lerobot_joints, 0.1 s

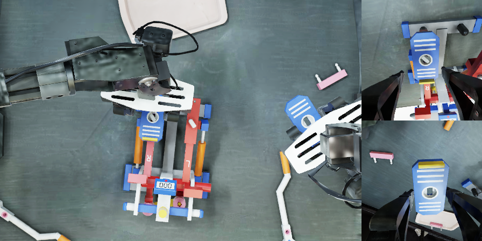R joints 3 -21 33 -10 79 -118, 26 -229 173, 17 -1 -98, -54 83 -11, 45. L joints 13 18 -1 -12 77 -67, 42 56 115, -21 2 -98, -13 -99 1, 54. Camera 3 6 871, 3 -2 -100, 0 -100 2
{"right_j1.pos": 2.5, "right_j2.pos": -21.2, "right_j3.pos": 33.0, "right_j4.pos": -9.8, "right_j5.pos": 78.7, "right_j6.pos": -117.7, "right_grip.pos": 76, "left_j1.pos": 13.2, "left_j2.pos": 18.3, "left_j3.pos": -0.8, "left_j4.pos": -12.2, "left_j5.pos": 76.6, "left_j6.pos": -67.3, "left_grip.pos": 91}

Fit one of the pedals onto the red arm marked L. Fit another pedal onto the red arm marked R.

{"right_j1.pos": 2.4, "right_j2.pos": -16.5, "right_j3.pos": 27.2, "right_j4.pos": -9.7, "right_j5.pos": 79.7, "right_j6.pos": -117.8, "right_grip.pos": 57, "left_j1.pos": 10.3, "left_j2.pos": 15.0, "left_j3.pos": -0.2, "left_j4.pos": -11.7, "left_j5.pos": 78.5, "left_j6.pos": -65.8, "left_grip.pos": 91}
